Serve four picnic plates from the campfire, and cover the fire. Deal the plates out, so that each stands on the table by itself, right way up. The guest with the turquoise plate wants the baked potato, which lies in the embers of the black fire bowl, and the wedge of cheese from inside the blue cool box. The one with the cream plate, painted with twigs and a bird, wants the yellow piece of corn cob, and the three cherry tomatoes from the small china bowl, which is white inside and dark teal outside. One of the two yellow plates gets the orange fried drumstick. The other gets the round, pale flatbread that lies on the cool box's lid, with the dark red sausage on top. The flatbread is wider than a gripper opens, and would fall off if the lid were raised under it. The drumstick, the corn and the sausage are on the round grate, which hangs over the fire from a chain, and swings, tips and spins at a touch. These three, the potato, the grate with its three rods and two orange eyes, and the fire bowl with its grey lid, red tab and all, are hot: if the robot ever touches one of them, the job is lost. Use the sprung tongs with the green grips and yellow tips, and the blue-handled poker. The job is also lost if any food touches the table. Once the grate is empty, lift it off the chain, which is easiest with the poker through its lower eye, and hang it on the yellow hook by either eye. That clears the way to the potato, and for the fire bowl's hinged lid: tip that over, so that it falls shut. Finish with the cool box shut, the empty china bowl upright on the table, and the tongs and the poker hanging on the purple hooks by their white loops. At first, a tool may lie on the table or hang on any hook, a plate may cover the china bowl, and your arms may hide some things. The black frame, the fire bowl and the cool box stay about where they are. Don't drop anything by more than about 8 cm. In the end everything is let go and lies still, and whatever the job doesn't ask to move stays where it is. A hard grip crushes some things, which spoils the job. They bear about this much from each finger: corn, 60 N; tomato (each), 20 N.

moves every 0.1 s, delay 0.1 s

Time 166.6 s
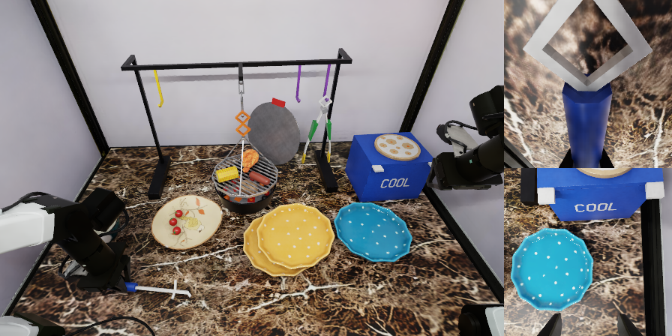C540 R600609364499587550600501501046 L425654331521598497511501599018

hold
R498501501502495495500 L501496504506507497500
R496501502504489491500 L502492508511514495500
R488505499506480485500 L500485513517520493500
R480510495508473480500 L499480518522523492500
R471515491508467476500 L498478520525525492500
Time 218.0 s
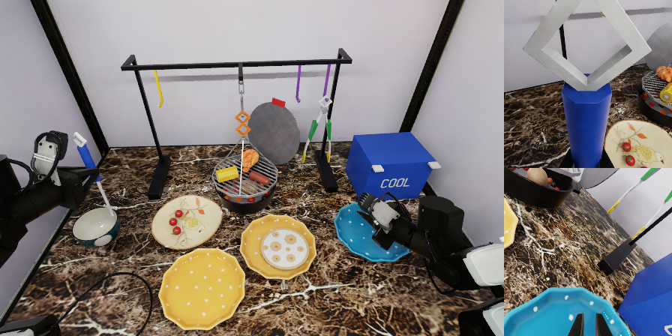C540 R567640373453533582566452557011 L409603373533524591594500466018

R533486528494526532500
R532484529496526532500
R530483529497525531495
R529481529499524530495
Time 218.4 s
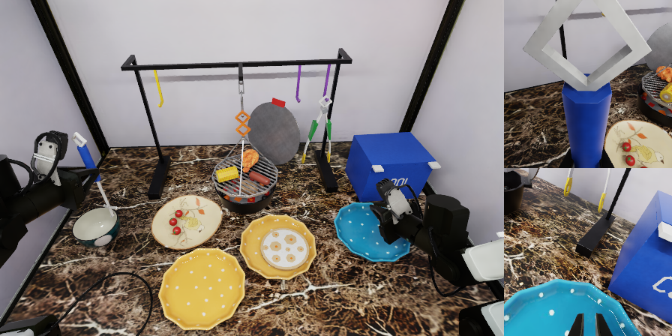C540 R577641377467533588588477542010 L409603373533524591594500466018

R522480527501519523495
R516482524502514517500
R509484519503509510500
R506484516504506507500
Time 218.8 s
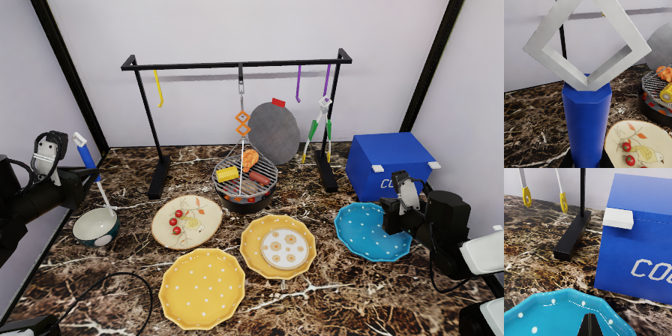C540 R583640382476532592596496526000 L409603373533524591594500466018

R504485514504504504500
R503485513504503503500
R502485513505503503500
R502486512504502502500
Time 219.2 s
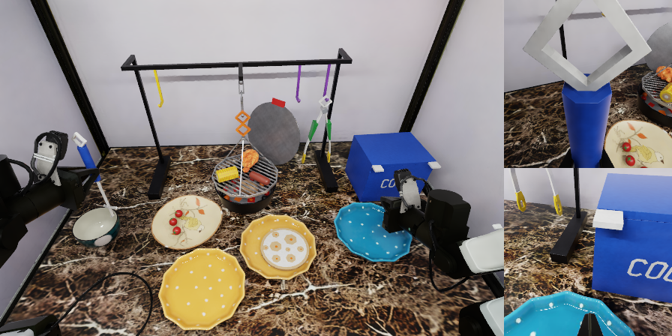C540 R584640382477532592597499524000 L409603373533524591594500466018

R502487510504502502500
R502491506503501501500
R501496503
hold
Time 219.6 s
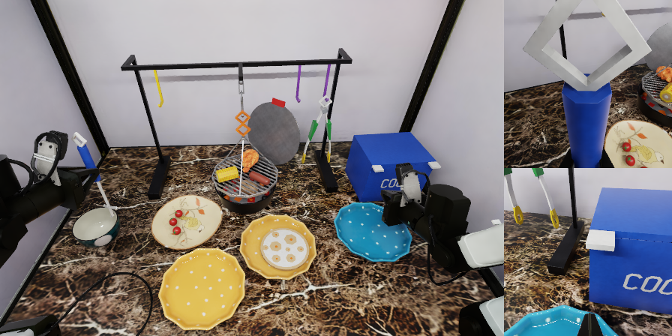C540 R584637385478528594597500522000 L409603373533524591594500466018

hold
hold
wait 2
R499499508501500500500
R500498516502501500500
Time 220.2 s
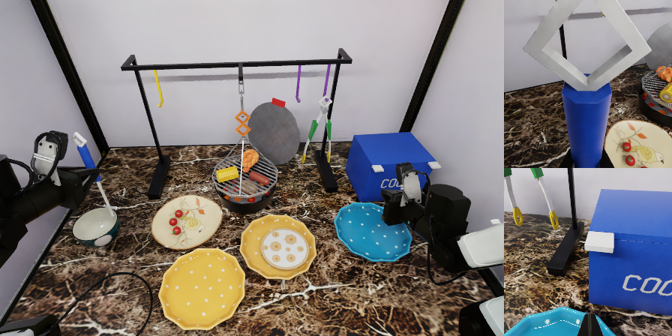C540 R584637386479527594597500522000 L409603373533524591594500466018

R500497525503501501500
R500495528504501501500
R500492528506501501500
R499490527506500501500
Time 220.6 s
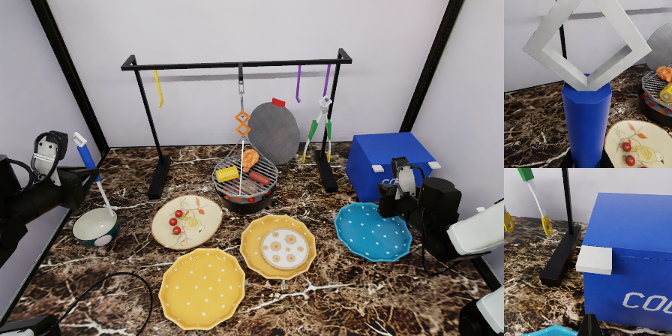C540 R584637393479526594598500521000 L409603373533524591594500466018

R498487520506500501500
R499483513505500501500
R498480506505499501500
R499480503504499501500
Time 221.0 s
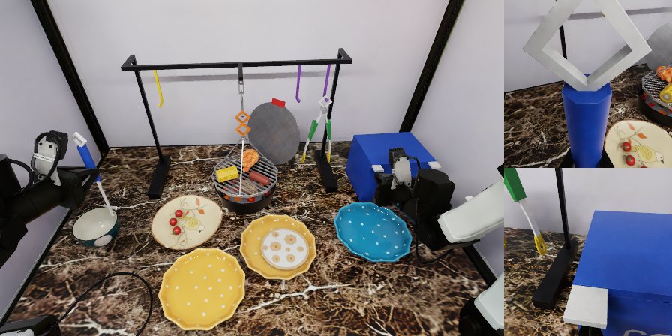C540 R584634400480521596598500521000 L409603373533524591594500466018

R499473504504499501500
R498464507506499501500
R498456514508499502500
R498454518509499502500
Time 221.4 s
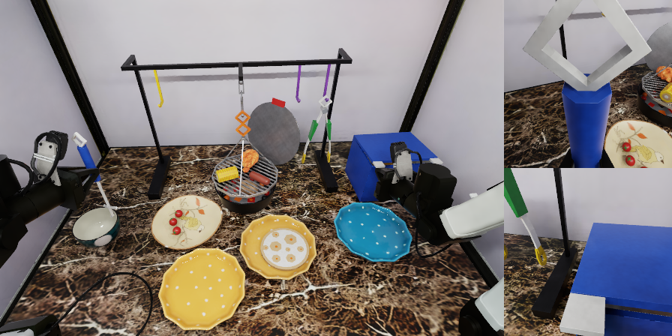C540 R584629401480519596598500520000 L409603373533524591594500466018

R502450528512499502500
R506443536516500503500
R513444540512500502500
R516460537503499501500
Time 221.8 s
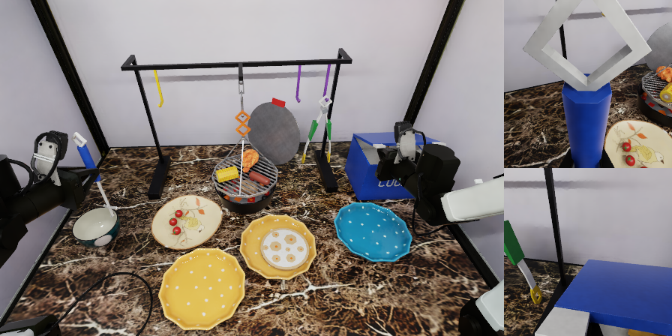C540 R585616410481508598598500519000 L409603373533524591594500466018

R518471534495498499500
R518478533491497499500
R513494526489497499500
R511506527486496498500
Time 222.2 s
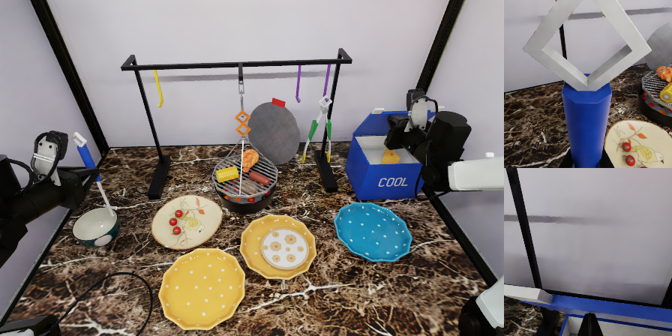C540 R592600422482502598598499518000 L409603373533524591594500466018

R510512529484496498500
R507514522486497498500
R503513520487497497500
R499516518487497497500
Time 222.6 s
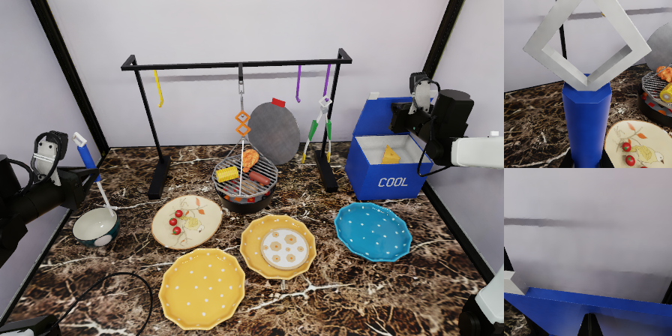C540 R597597432482510598598501518000 L409603373533524591594500466018

R497515524487497497500
R497516526487497497500
R496519524488498497500
R496520522488498497500
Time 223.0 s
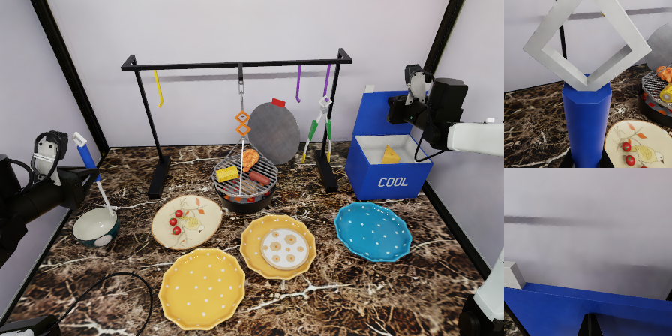C540 R597597440481516597598501519000 L409603373533524591594500466018

R496521502489498497500
R497520484491498498500
R498520464488499497506
R499518451485499497506
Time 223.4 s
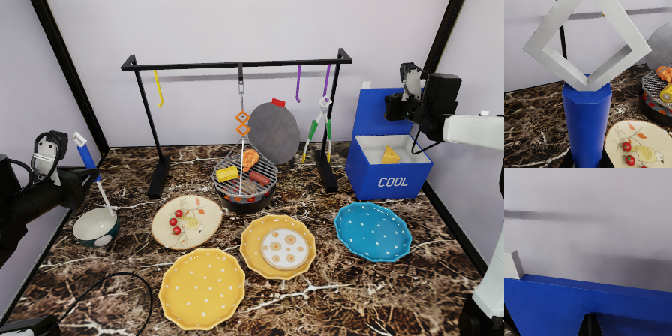C540 R597600443481522596598501519000 L409603373533524591594500466018

R501510447480501496508
R504507449477502496507
R507517451471503495507
R508527453467504495500
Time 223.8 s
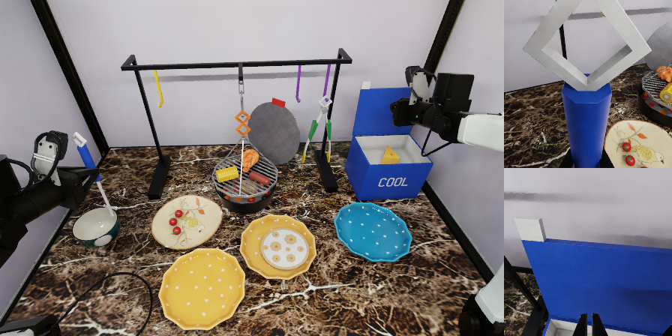C540 R598599432483534592598502518006 L409603373533524591594500466018

R508526454466504495507
R508522453467504495505
R505515458474503496500
R504512460477502496505
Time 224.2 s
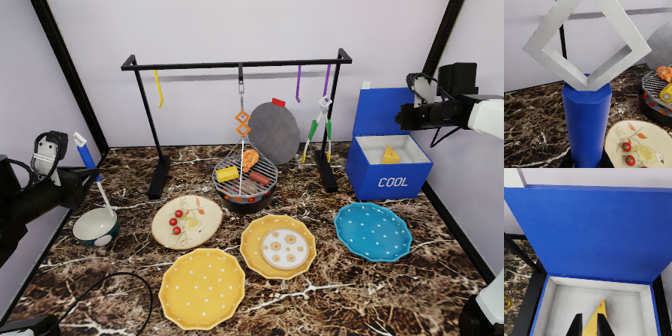C540 R600604423488558581599503512013 L409603373533524591594500466018

R504513462479501497500
R503510464481501497500
R502507468483500497500
R502507473486500497500
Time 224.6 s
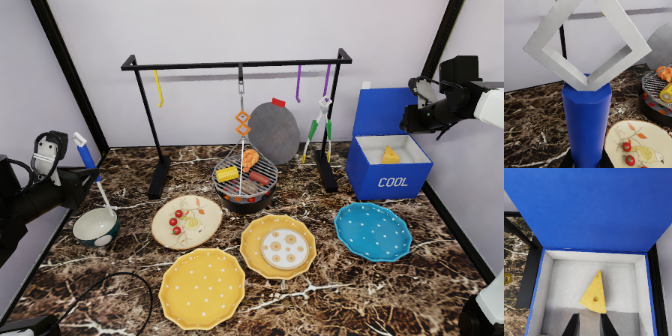C540 R602606417492570571600503509018 L409603373533524591594500466018

R501507475487500497500
R501509477487500498500
R501510477487500498500
R501510477487499498500
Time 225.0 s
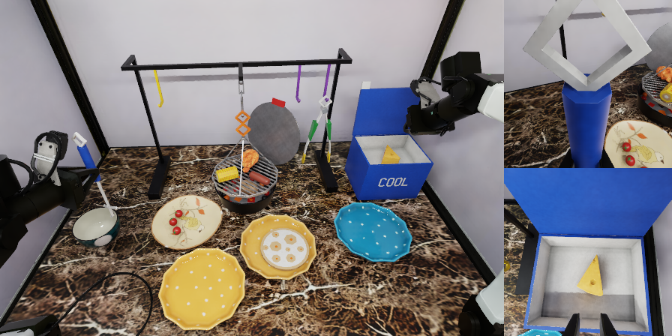C540 R603605413494575566600502507018 L409603373533524591594500466018

R500512480488499498500
R499512483489499499500
R499512486491499499500
R499511488492498499500
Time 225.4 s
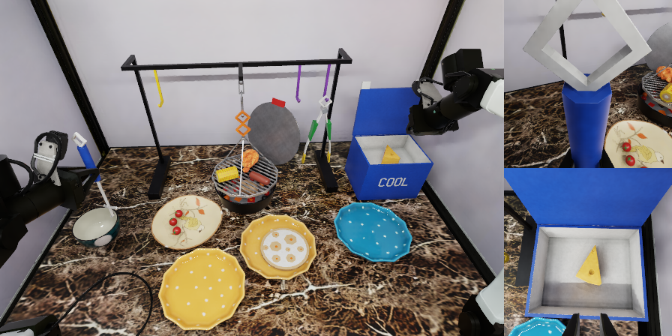C540 R603605410495578562600501506018 L409603373533524591594500466018

R499510489493498499500
R498509490494498499500
R499508491495498499500
R499506494497499499500
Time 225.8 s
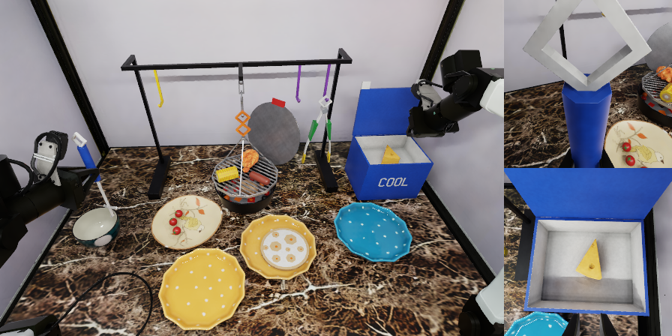C540 R603607409495581559600501506018 L409603373533524591594500466018

R499504496
R499502498
R500502499
hold
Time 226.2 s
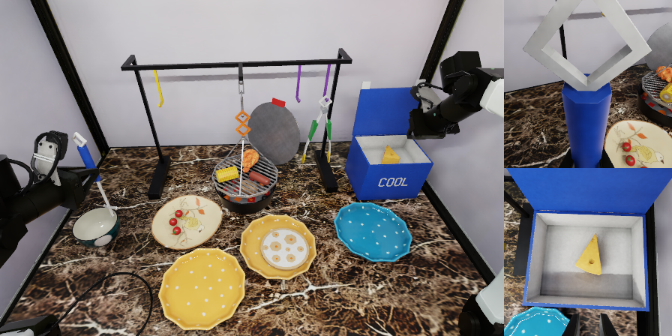C540 R603607408496582557600501507018 L409603373533524591594500466018

hold
hold
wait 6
R500498501
R500498501
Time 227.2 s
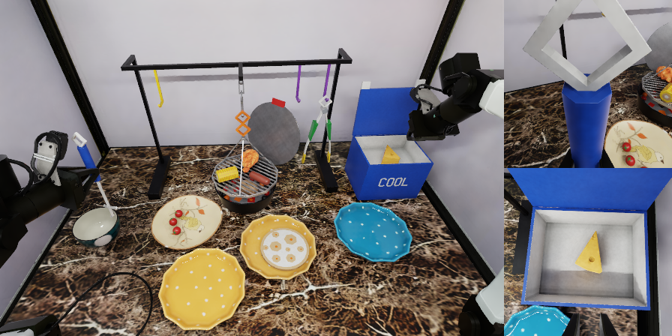C540 R603608407496582557600501507018 L409603373533524591594500466018

R500498501
R500498501
R500497501
R500497501
R500498500
R500498500
R499508505499503502516
R499519510498505503516
R499529516497508504522
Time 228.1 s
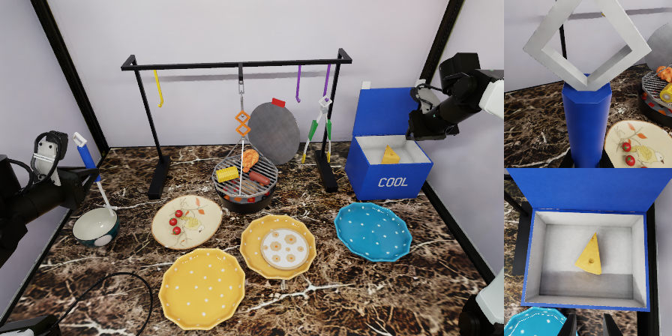C540 R603608408496582557600501506028 L409603373533524591594500466018

R499537518496509504512
R498540518495509504508
R496535516496508503500
R496526513497507503500
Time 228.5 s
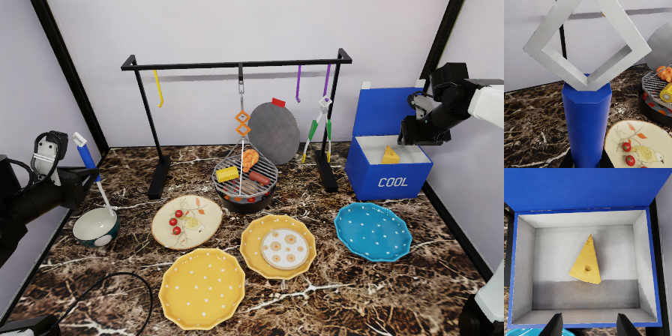C540 R604616412498583556600503499044 L409603373533524591594500466018

R496521511498506503509
R497520509498505502509
R497520508497504502506
R496521507497504502500
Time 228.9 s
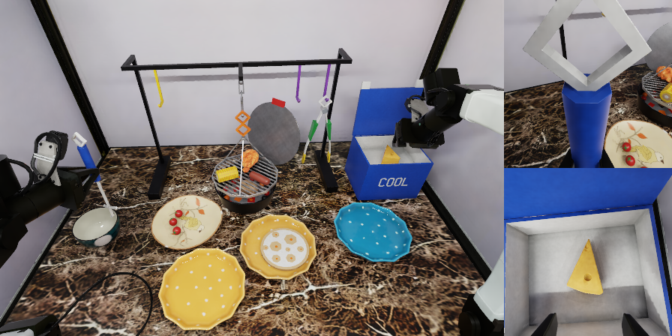C540 R604619414500583556600505494053 L409603373533524591594500466018

R496521507496503502500
R496521506497503502500
R495519505497503502500
R496516504497502501500
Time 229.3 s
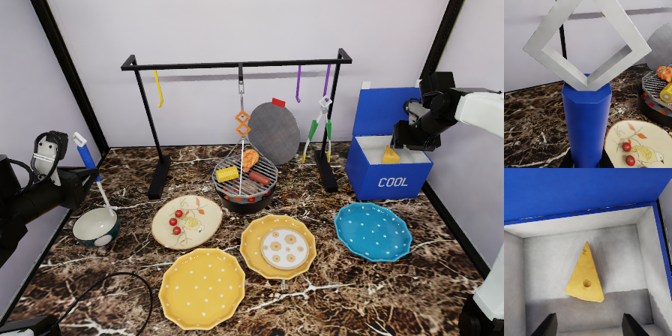C540 R604622416500583555599506491053 L409603373533524591594500466018

R495514503497501501500
R496513502497501501500
R496512502497501501500
R496512502497501501500
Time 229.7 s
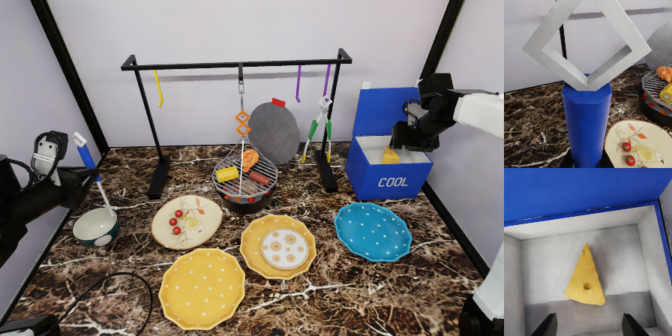C540 R604623416500583555599506490053 L409603373533524591594500466018

R496512502497500501500
R496510501
R498506501
hold
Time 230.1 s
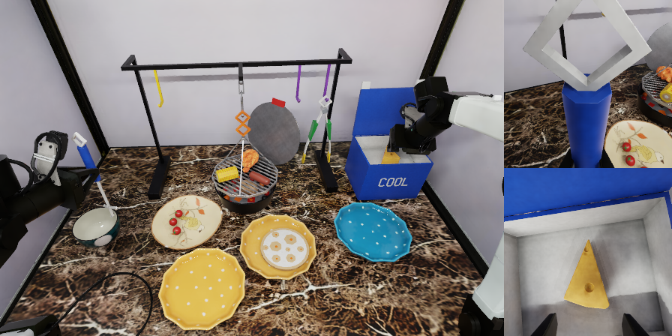C540 R603626417500585553599506489053 L409603373533524591594500466018

R499498500
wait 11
R500506505
R500513510
R500519514
R501524516
